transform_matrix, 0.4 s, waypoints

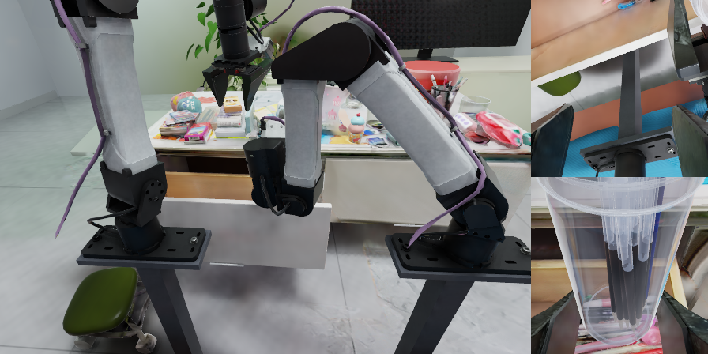R 286 45 466, 100 -6 -4, -6 -100 1, 51. L 278 137 635, 16 -5 -99, -44 -90 -3, 71. Camera -320 11 819, 84 9 -54, 8 -100 -4
right matrix: 0.044 -0.058 0.997 0.286 0.003 -0.998 -0.058 0.045 0.999 0.006 -0.044 0.466; gripper: 0.051
left matrix: 0.885 -0.436 0.164 0.278 -0.435 -0.899 -0.046 0.137 0.167 -0.030 -0.985 0.635; gripper: 0.071

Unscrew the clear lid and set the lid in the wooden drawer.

right matrix: 0.049 -0.085 0.995 0.273 0.008 -0.996 -0.085 0.051 0.999 0.013 -0.048 0.457; gripper: 0.036
left matrix: 0.844 -0.531 0.067 0.277 -0.532 -0.847 -0.012 0.094 0.063 -0.026 -0.998 0.602; gripper: 0.070
